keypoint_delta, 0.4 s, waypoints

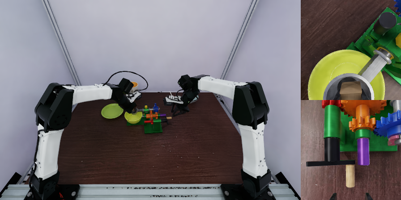R 139 546 547, -50 87 -4, -9 0 100, 32. L -101 570 594, 34 87 35, 73 -1 -68, 20. Camera 665, 0 63 77, 100 -1 0

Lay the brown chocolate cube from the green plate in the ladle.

R492510502500501500500501500 L503500500509500488487500509
